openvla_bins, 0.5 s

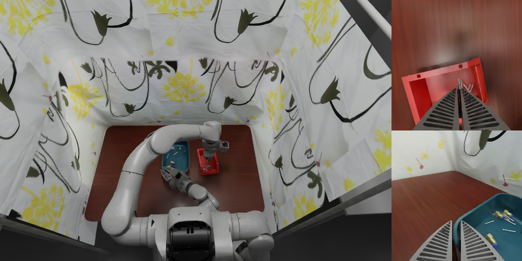R -187 233 1314, -66 -25 71, 64 -68 35, 12. L 78 181 1341, -1 55 83, -5 83 -55, 2. Camera 1289, 1 -55 -83

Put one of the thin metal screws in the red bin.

128 128 128 128 128 128 18 128 141 146 129 126 128 0
